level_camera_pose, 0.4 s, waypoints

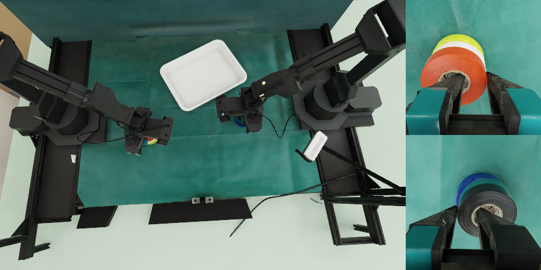R 151 749 279, 0 100 0, -12 0 99, 22. L -213 750 208, -1 100 0, -18 -1 -98, 25. Camera 807, -1 96 28, 100 1 0
R538687320500600500488500599022 L447687302499600500482499402025

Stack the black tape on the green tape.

R538687320500600500487500599042 L447688302499600500482499402042
